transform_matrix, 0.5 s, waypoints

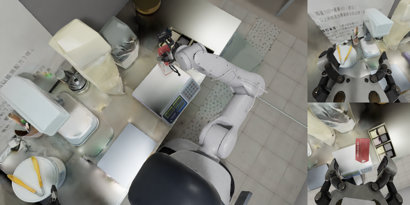R 401 -491 364, 55 -23 -80, -37 -93 1, 121. L 460 343 431, 93 -26 -26, -27 -96 0, 121. Camera 201 -83 1214, 13 -18 -98, -82 -57 0
right matrix: 0.748 -0.369 0.552 0.401 -0.291 -0.929 -0.228 -0.491 0.597 0.010 -0.802 0.364; gripper: 0.121
left matrix: 0.253 -0.272 0.929 0.460 -0.070 -0.962 -0.263 0.343 0.965 0.002 -0.262 0.431; gripper: 0.121

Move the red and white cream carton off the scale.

right matrix: 0.756 -0.411 0.510 0.397 -0.323 -0.911 -0.256 -0.504 0.570 0.029 -0.821 0.361
